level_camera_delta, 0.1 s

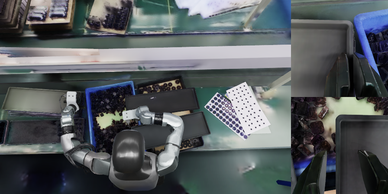R -64 1044 261, -32 94 9, -13 -14 98, 34. L -401 1027 366, 4 66 75, 100 1 -7, 6. Camera 1110, 0 94 35, 100 0 0

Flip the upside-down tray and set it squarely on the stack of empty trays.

R499512499500499500499 L503503500500501499494
